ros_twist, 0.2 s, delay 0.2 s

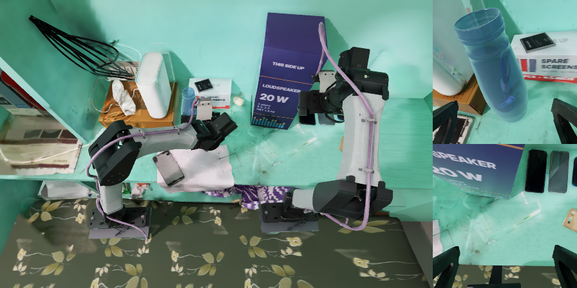R 270 -360 304, 44 -2 -90, -2 -100 1, 90. L 346 24 176, 88 28 -39, 22 -95 -20, 90. Camera -156 -25 875, 47 -3 -88, -3 -100 1

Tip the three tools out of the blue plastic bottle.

right_twist: {linear: {x: 0.000, y: 0.000, z: 0.000}, angular: {x: 0.00, y: 0.00, z: 0.00}}
right_gripper: {position: 0.090}
left_twist: {linear: {x: 0.023, y: -0.001, z: -0.027}, angular: {x: -0.09, y: -0.35, z: 0.23}}
left_gripper: {position: 0.090}
